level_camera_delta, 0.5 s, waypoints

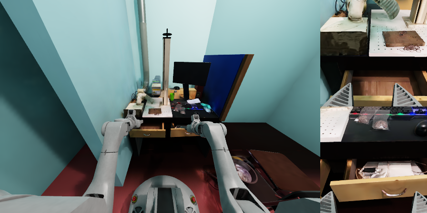R 254 569 619, 0 66 75, 100 2 -1, 119. L -194 500 623, 1 56 83, 100 0 -1, 63. Base. Camera 608, 0 49 87, 100 0 0

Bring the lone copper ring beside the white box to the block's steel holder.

R500500500500500500500 L500500500500500500501 B524494500
